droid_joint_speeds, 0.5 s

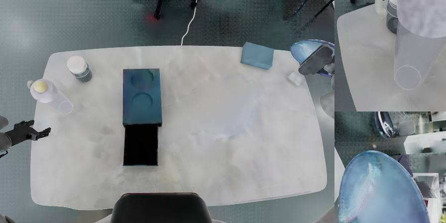R joints 36 57 -128 -55 -152 -33 165, 555 -648 271, 71 -56 -43, 34 -27 90, 7. L joints -3 -103 44 90 127 97 -126, 322 410 90, 50 -24 -83, -41 -91 2, 64. Camera 150 0 853, 29 -7 -95, -1 -100 7

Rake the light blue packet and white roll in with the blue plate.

[-0.07, 0.14, 0.03, -0.06, -0.26, -0.08, 0.19, 1.00, 0.00, 0.00, 0.00, 0.00, 0.00, 0.00, 0.00, 0.00]
